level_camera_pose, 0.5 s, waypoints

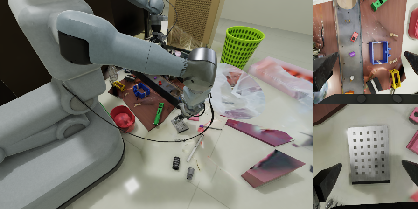R 169 857 626, -10 97 23, 91 -1 42, 96. L -1 552 993, 2 94 -33, -76 -20 -62, 101. Camera 893, 0 74 68, 100 0 0
R542714407490597523591499542096 L500638498502594467424480438101

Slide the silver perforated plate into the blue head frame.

R541724407490597523591499542096
